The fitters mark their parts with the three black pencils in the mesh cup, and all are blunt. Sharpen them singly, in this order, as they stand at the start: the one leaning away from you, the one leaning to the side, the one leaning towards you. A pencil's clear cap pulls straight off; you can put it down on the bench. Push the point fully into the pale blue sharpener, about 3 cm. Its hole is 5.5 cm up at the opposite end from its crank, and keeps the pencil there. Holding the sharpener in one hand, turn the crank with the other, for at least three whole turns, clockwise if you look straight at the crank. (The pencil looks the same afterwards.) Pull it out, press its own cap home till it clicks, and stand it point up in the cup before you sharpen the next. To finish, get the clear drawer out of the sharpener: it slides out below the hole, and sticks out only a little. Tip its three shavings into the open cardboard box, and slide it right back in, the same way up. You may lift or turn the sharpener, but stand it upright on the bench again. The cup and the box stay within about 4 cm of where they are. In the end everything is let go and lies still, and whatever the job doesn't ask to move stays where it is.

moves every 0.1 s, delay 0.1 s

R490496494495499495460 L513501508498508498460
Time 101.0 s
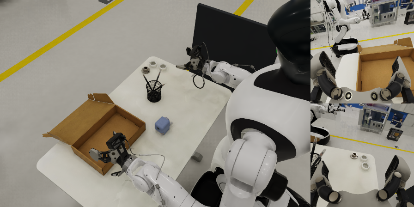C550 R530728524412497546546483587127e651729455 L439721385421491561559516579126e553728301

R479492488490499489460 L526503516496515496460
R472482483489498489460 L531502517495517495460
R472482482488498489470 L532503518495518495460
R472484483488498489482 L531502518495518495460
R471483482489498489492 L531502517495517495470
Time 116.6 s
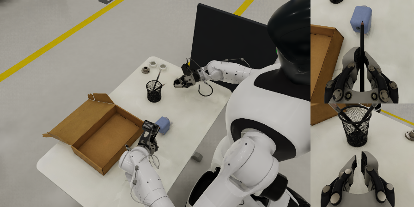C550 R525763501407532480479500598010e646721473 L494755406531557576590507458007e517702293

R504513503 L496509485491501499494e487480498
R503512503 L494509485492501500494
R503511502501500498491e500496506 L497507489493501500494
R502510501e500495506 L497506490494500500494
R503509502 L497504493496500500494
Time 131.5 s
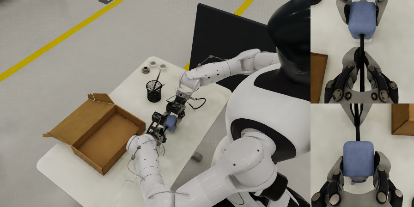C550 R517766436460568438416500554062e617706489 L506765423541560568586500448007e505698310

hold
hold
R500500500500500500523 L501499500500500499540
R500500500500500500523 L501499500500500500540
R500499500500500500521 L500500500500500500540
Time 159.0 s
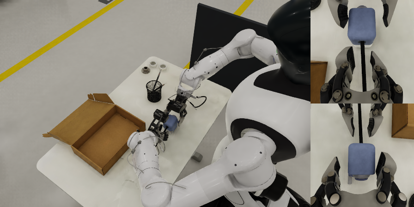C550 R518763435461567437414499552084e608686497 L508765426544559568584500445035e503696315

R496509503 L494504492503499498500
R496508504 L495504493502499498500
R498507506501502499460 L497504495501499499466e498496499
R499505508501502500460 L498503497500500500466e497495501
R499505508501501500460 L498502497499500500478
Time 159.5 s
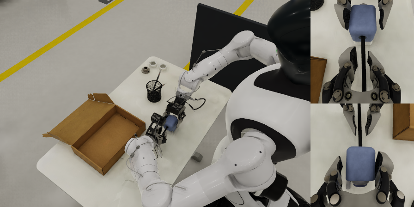C550 R517764434461567437415499552063e607687496 L507766424546555570584500446007e503696313

R500505508502501499460 L498501498499500500494
R500505508502501499460 L499501499499500500494
R500505508502501499460 L498501499499500500494
R500505508 L498502499
R500505508 L499502499
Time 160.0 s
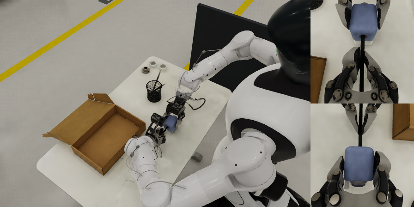C550 R517764434461567437415499552063e607687496 L507766424546555570584499446007e503695313

R500505508 L499501499
R500505508 L499501499
R500504507 L498502499
R500504507 L498502499
R500504506 L499501498
R500504505 L499501499
R501504505 L499501499
R501504505 L499502499
R500504505 L499502499
R500504505 L499501499
R501504505 L499501499
R501504505 L499502499
R501504505 L499502498
R501504505 L499501499
R501504505 L493501490
R501504505 L487502481
R501504505 L483502476
R501504505 L483502476
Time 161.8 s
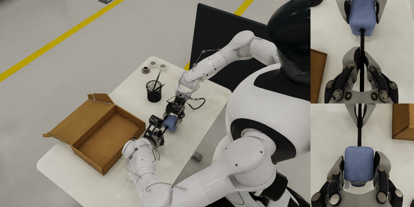C550 R516765434461567437414499552063e607687496 L503766419546555570584499446007e503694310

R501504505501501500523 L483495475
R501504505501501500523 L482489474
R501504504501501499520 L489491484
R499499500499500500505 L496497495e497492497
R504488509 Le496493501
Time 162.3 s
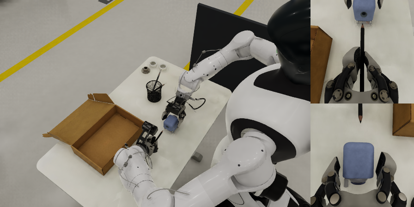C550 R517766436461568438415499552084e608686497 L497763410545555570584499446007e503690305

R510478519
R511475519499501501500
R511483519499505502460
R513490524498508502460
R515493528498509502466
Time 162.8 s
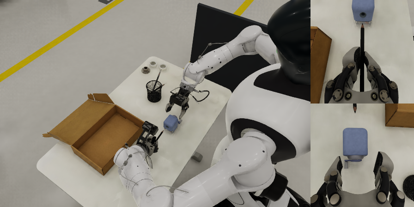C550 R524760450455568442420498560049e619682501 L497763410546555570584499446007e502688306

R514495527497510502484 Le496492502
R514497527497511503494 Le495491503
R514499529498511503500
R509498516498507502500
R508498516498507502500e520503499
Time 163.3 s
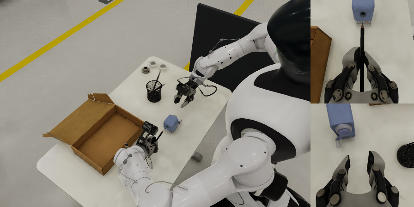C550 R529761464444566450431497573039e632680503 L497763410546555570584499446007e501686306

R510497521497509503500e524502498
R513499531498512503500
R508498518498507502500 Le497493502
R508498516498507502500 Le496492503
R509498524498510503500
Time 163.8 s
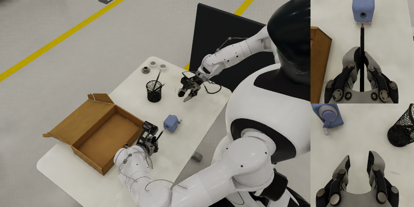C550 R534761476435563457443497582039e641679502 L497763410546555570584499446007e501685307

R514500532498512502500
R508498519498507502500
R508499522499508502500
R510500529498511503500
R513502534498512502500
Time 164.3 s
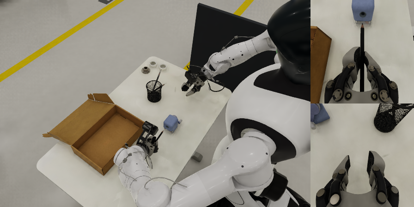C550 R540762489426560468459498591039e647678501 L497763410546555570584499446007e500684307

R509501523499508501500 Le497493503
R506500518499507501500 Le497492503
R506499518499507502500
R507500518499506502500
R505500514499505501500
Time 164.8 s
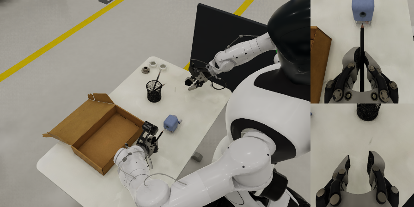C550 R544763500422558477471498596039e651676500 L497763410546555570584499446007e499683308

R504500511499504501500
R503499510500504501500
R503500509500503501500
R502499507499503501500 Le498494502
R502499507499503501500 Le497493503
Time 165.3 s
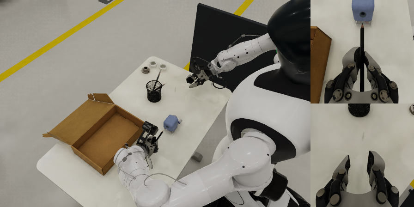C550 R546763504420558481476499597039e653676500 L497763410546555570584499446007e499682308

R502499508500503501500
R502499506
R501499503
hold
hold
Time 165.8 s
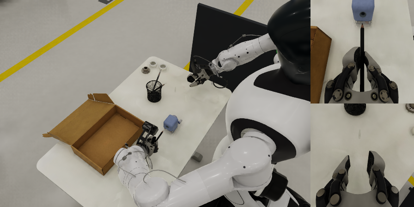C550 R547763506420557483478498598039e652676500 L497763410546555570584499446007e499681309

hold
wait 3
R487507498500500496494
R474515495501500491494
R471511494502499492500
R474507496502499494500
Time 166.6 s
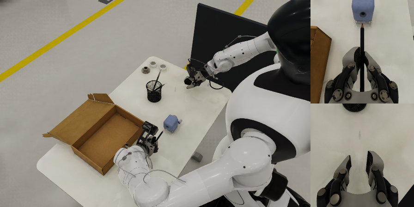C550 R540768504426565483478500598033e647679501 L497763410546555570584499446007e499681309

R478509498502500495500
R480506497501500496500
R484504498
R485501499
R487501498
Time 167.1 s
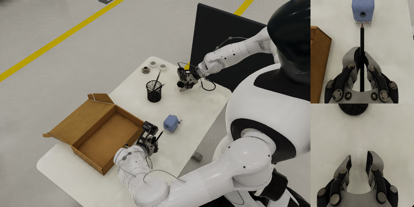C550 R532772503430570484478500598033e638682502 L497763410546555570584499446007e499681309

R491500500
R492499500
R492499500
R491499499
R491499499
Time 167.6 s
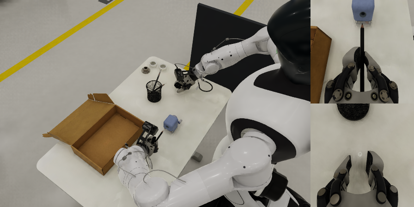C550 R528773502430570485478500598033e635684502 L497763410546555570584499446007e499681309

R491499499
R493499500
R496499501500500499467
R497498501500500499467
R497497500500500500479
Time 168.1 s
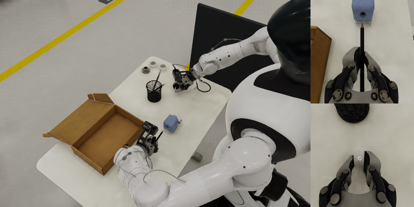C550 R526773502431570485478500598010e633684501 L497763410546555570584499446007e499681309

R498498500500500501491
R498498500501500501491
R498498500501500500491
R499499499
R499498498
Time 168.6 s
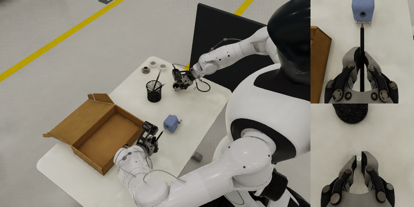C550 R526773503431570485479499598010e633684502 L497763410546555570584499446007e499681309

R498498498
R498498498
R498498497
R498498497
R498498498
R498498498
R498498497
R498498497
R498498498
R498498498
R498498497
R498483495498499501491 L502492509507496500495
R498469493497499501491 L505484518513493500495
R494462483493500503491 L509484518513493499495
R493466473488500505491 L508486517511494499495
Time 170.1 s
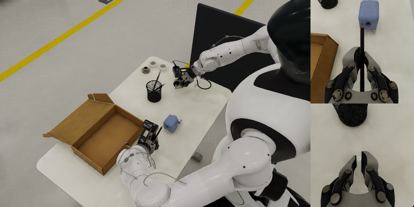C550 R526765501430569483480504598010e636681502 L498758416539545580588506453007e500682307

R495473472488500504491 L506488513509495500495
R495473474488501504491 L506487513510495500495
R495471471487500504491 L506487514511495499495
R495472473488500504491 L507489513509496499495
R495472473488500504491 L507488514509495499495
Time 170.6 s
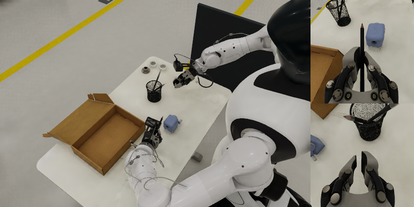C550 R524752489425559470482525595010e640679502 L500752423531530590592514464007e501685306

R496471471487500504491 L507486516511494499495
R496473472488500504491 L507488514510496499495
R496473472488500504491 L507488514509496499495
R496471470487500504491 L505486515510494500495
R497472472488500504491e507503498 L507488514510495499495
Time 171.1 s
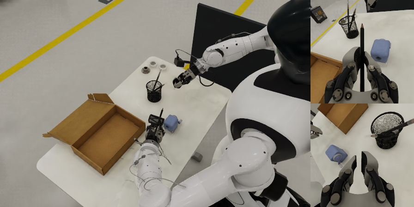C550 R522739478421546460482544588010e643678502 L501745430521513597595520477007e502690308

R497472472488500504491e507504498 L508489514510496499495
R497472471487501504491 L506488515510495499495
R497473472488500504491 L504489514509495499495e506516505
R498475474489500504491 L503494507505497500495e505511501
R498477477490500504491 L501499501
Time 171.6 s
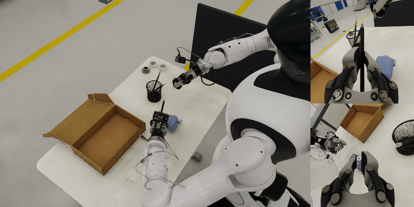C550 R521727467417532454481561577010e645679501 L504740437513498599597522487007e503695310

R498480478491500503491
R499483482493500502491
R500488486495499502491
R499495487497499501491
R498499487
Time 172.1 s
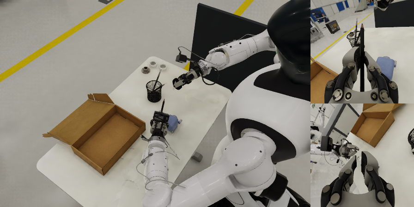C550 R520721461416525453480568571010e645679501 L504740437513498599597522488007e504696310

R498500485
R499500487499499501491
R499501487
R499501487498499501491
R499501486
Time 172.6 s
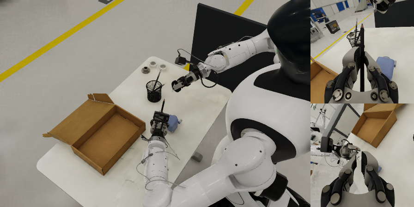C550 R519722458415523453480569570010e644680501 L504740437513498599597522488007e504696310

R501500489
R501498492
R501498494
R501498494
R501498494
R501498494
R501498494
R501498494
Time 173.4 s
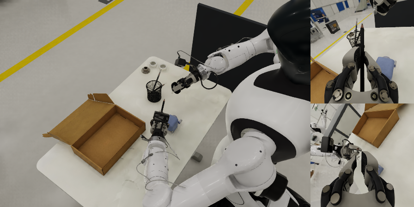C550 R519722456415523452480569569010e643681501 L504740437513498599597522488007e504696310

R501499496
R501499498
hold
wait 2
R492498500
R485496501
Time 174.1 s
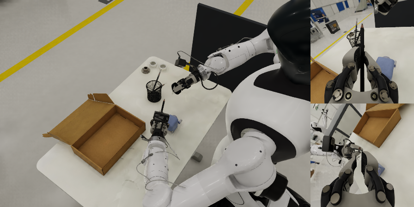C550 R518722454416522451479570569010e642681501 L504740437513498599597522488007e504696310

R485496504
R487497507
R488498506
R489498506
R490498506
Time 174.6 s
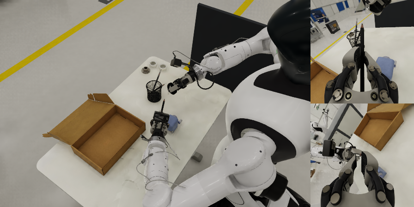C550 R513720454416522450478570568010e638683501 L504740437513498599597522488007e504696310

R493499506
R494501504
R494503502
R494504500
R496504502
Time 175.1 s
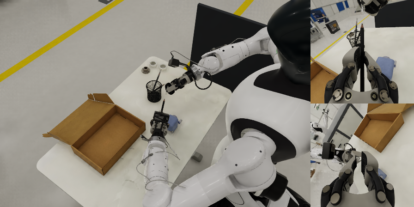C550 R510720453416522450478570568010e636684501 L504740437513498599597522488007e504696310

R498504504
R498503505
R498502505
R498502505
R498502505
R498502505
R499501503
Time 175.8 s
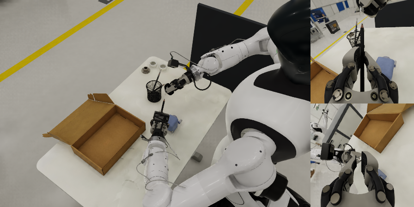C550 R510721453416522451478570569010e635684501 L504740437513498599597522488007e504696310

R500501502
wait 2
R501501500
R502502499
R502504497
R500505494
R499505491
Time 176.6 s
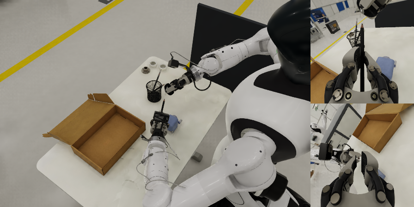C550 R510722453415522452479569569010e635685501 L504740437513498599597522488007e504696310

R498505490
R497508488
R497509487
R498507491
R498506492
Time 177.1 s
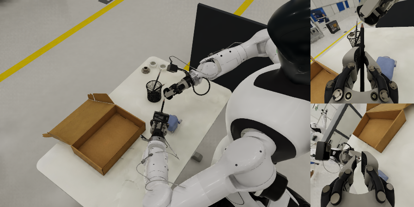C550 R509726448416522451479569569010e632687501 L504740436513497599597522488007e504696310

R498506494
R498506494
R499507494
R498506495
R498506495
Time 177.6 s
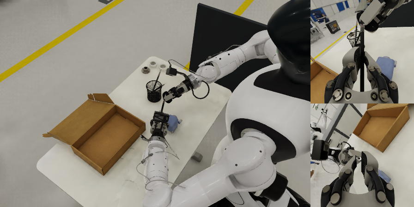C550 R508728445416522451478569569010e631689500 L504740436513498599597522488007e504696310

R499505496
R500503498
R500502498
R500502499
R500502499
R501501499
R501501499
R501501499
R501501498
R501501498
R501501499
R501501499
R501501498
R501501498
R501501499 L500499501500500500531
R501501499 L500499501500500500531
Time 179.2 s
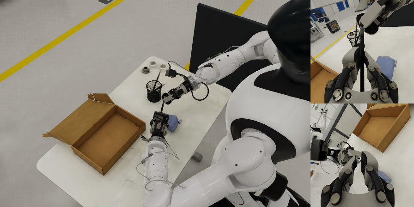C550 R507729445415522452479569569010e630689500 L504740437513498599597522488012e504696310

L499500500500500500523
L496502498499499500506
L495503499
L495503499
L494503498
L492503484
L490503469
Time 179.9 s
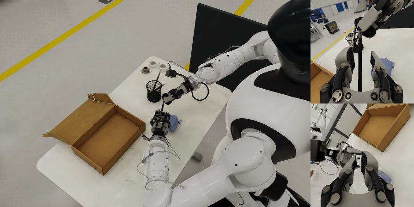C550 R507729445415522452479569569010e630689500 L505739435514497599597521487036e504694308

L491505471
L489498476494501498505
L483490475489503495505
L480490482492501498500
R496491504507498497491 L481485488491502497500
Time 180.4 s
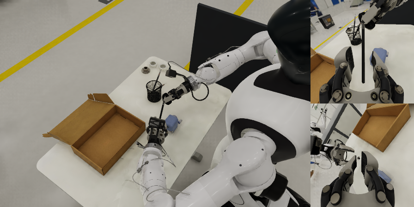C550 R507729445415522452479569569010e629688500 L499736423517505598597516482040e505686299

R492482508514497494491 L480482487485504494500
R488469510516497495491 L470474485484504495500
R489470509516497495491 L472473485485505494500
R489470509517497495491 L479484491491501497500
R489470508517496495491 L485494497497498501500
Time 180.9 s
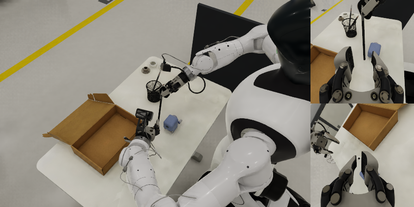C550 R504721450423547458484550585010e624680502 L492726417528525593596499471040e504677294

R489470508516496495491 L494503498
R489472510516497495491 L495503498
R487472514517498494491 L495503498
R487473514517498494491 L495503498
R487474514517498494491e475480495 L495503498
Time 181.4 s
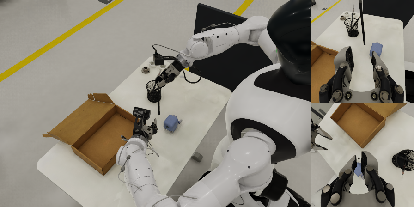C550 R499709454432567469482525595010e614669502 L491726417528525593596499471040e504676294

R488476515517498494491e475480494 L495503498
R484481517516498495491 L496502498
R481487521516498495491 L498501499
R479501525516499493491
R479506525514499494491
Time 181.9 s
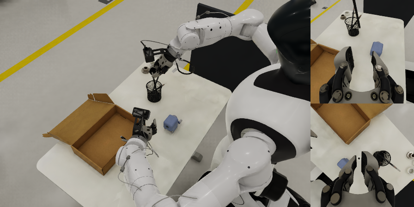C550 R492703462442581489479498598010e602660498 L491727417527526593596499472040e504676294

R483508521510499496491
R487507518508500497491
R489506515506500498491
R490506512505500498491
R491505511504500498491
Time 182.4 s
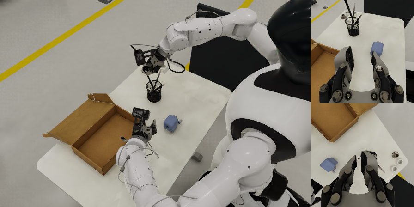C550 R486708469447585499476486596010e594657494 L490727417527526593596499472040e504676294

R493503508504500499491
R494502509503501499491
R494502508503501499491
R494501508
R495501507503500499491e495504497
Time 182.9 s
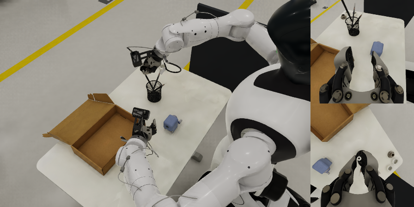C550 R483710472449586503476482595010e591657492 L490727417527526593596499472040e504676294

R496501506
R497500502
R498498502
R498498502
R498498501
R498498501
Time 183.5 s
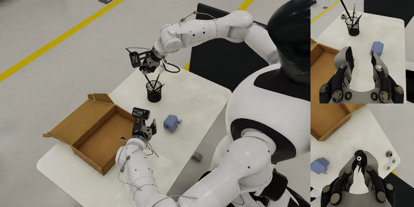C550 R483710473450586505475480595010e590658491 L490727417527526593596499472040e504676294

R499498501
R499499501
R499499501
R499499501
R499498501
R499498501
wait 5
R503513504499500501491
R507526508499499503491
R512537509
R512538505
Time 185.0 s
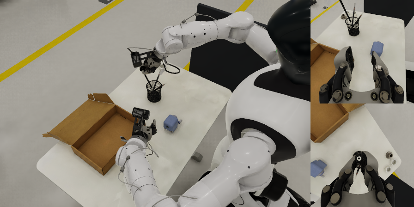C550 R484718477447585505476480595010e592661493 L490727417527526593596499472040e504676294

R508526501
R507522501
R506520500
R507522501
R505513498
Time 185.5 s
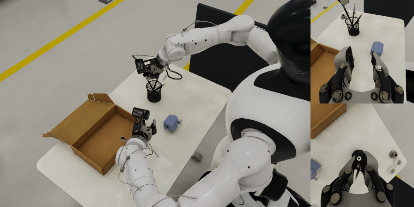C550 R487729480447585505476480595010e595666495 L490727417527526593596499472040e504676294

R504510498
R503511499e502509500
R504513499e502510500
R503508498
R502506499
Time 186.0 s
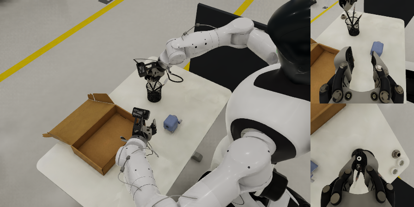C550 R488733481448585505476480595010e596669495 L490727417527526593596499472040e504676294

R502506499
R503508499
R503508499
R503506498500500499521
R502503498500500499521
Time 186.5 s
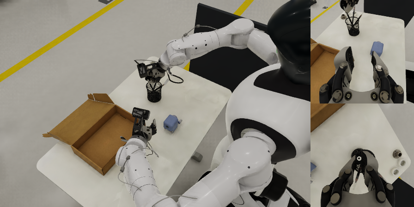C550 R489736481447585505476480595019e597670496 L490727417527526593596499472040e504676294

R501502498500499499517
R501502497
R501502499
R501502500
R501502500
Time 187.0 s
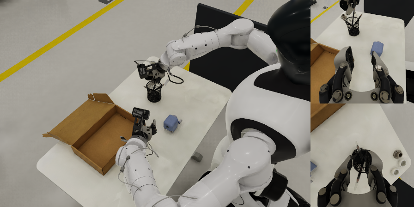C550 R489736481448585504475480595029e598670496 L490727417527526593596499472040e504676294

R501502500
R502502499
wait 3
R510486499500500500511
R519471498500501501511
R518475503494504505533
R516490506489508508528
R516503513487511508518
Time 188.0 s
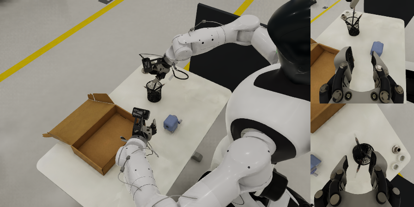C550 R496729484444583502484486598062e607669500 L490727417527526593596499472040e504676294

R514505510486509509500
R513505511486510509500
R514506512486511509500
R513505511487510509500
R514505512487510509500
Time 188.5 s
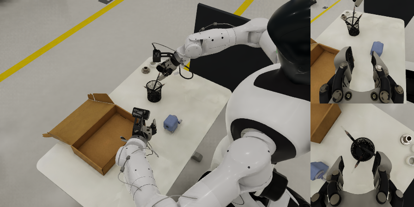C550 R503732491431572495504510599066e622675503 L490727417527526593596499472040e504676294

R513504512487510509500e529514499
R514505512486510509500e527514498
R513505512486510509500
R513505513487511508500
R508502506492506505500
